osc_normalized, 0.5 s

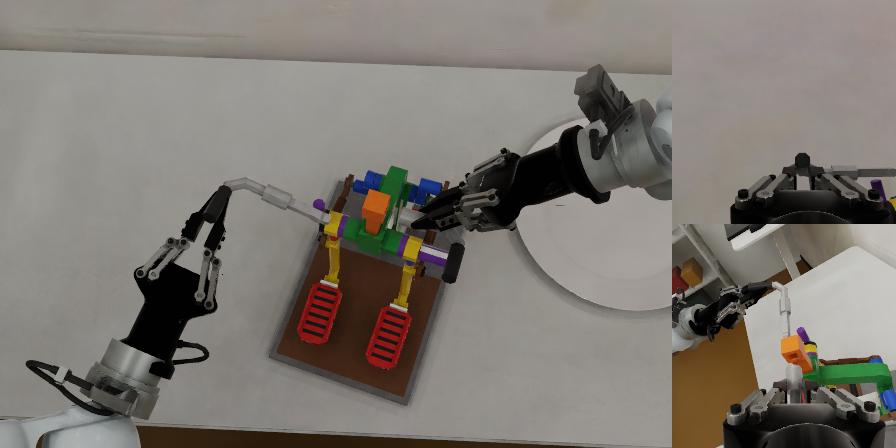R 484 -63 315, -8 76 -64, 90 -23 -38, 19. L 484 156 313, 92 -33 21, -29 -94 -19, 15. Camera 113 -1 1092, 42 3 -91, 8 -100 0

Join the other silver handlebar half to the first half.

[0.000, 0.000, 0.000, 0.000, 0.000, 0.000, 1.00, 0.037, -0.070, 0.032, -0.147, 0.038, 0.038, 1.00]
